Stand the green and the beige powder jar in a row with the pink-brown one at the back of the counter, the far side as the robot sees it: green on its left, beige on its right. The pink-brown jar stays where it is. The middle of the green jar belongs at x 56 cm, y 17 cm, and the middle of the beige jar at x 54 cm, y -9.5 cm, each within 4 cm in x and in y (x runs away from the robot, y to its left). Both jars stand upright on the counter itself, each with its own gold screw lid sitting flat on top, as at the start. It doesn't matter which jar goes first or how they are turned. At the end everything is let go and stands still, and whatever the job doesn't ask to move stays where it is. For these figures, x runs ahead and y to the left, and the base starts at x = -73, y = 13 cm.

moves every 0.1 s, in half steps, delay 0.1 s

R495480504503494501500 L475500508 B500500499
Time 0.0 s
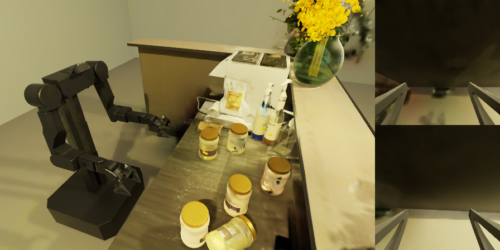C534 R433729428576556468469488406099e319703457 L474726552583552481470514406099e362703596

R489460510503486503500 L451498518
R485428505503480501500 L438500522
R475420502503478503500 L444496522
R472422499501480502500 L456488521
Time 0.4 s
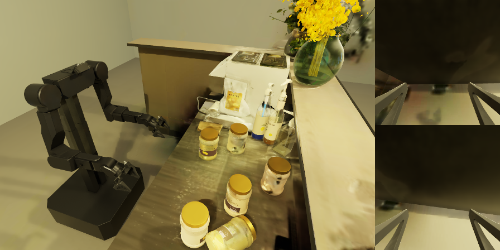C534 R431720431577561481481493402099e317701452 L463727554583553480469514406099e354703599

R473422502501480502500 L459486522
R472424505501478504500 L455492523
R475418502501478502500 L455492523
R485440494497486499500 L472492518
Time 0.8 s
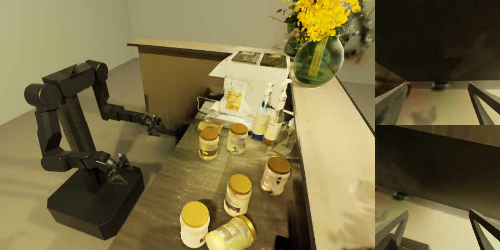C534 R425708434575566496497498400099e314698445 L454726557583553480469514406099e346703602

R488436495499486498500 L474492517
R485426507505480503500 L470490518
R486406496497478499500 L459494522
R495428491495486497500 L473496519
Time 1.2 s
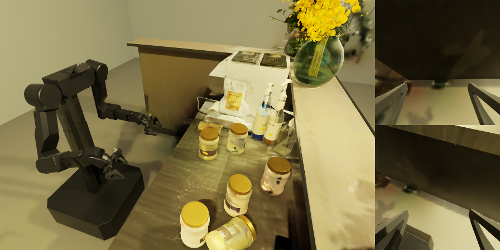C534 R422697435573568509510502401099e314695438 L447726559583553480469513406099e339702604

R490436495496494499500 L478492518
R484430507499494503500 L474488517
R483408506493494498500 L463494521
R494428500492496496500e500460443 L476496516
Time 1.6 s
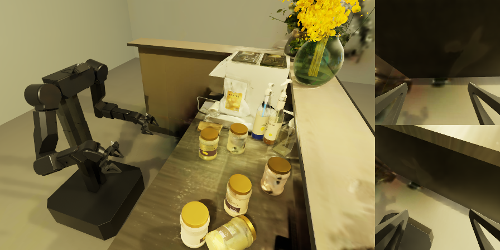C534 R418687436570571512514503401099e315691431 L441726561583553480469513406099e333700606

R490434503495496497500e497450434 L482492514
R477436507492492507500 L480490515
R482414514492492501500 L468496519
R491438518494494496500e507454451 L480498515
